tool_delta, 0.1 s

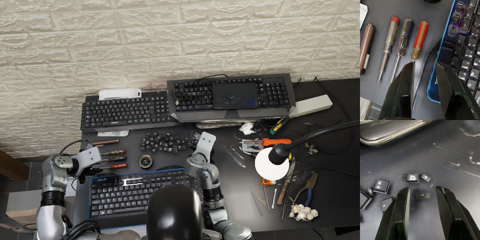R 81 981 411, 33 68 66, 89 0 -45, 26. L -292 917 320, 48 84 26, 36 8 -93, 22. Camera 1014, -2 88 48, 100 2 0

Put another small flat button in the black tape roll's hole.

R500500500500500500501 L500500500500500500499
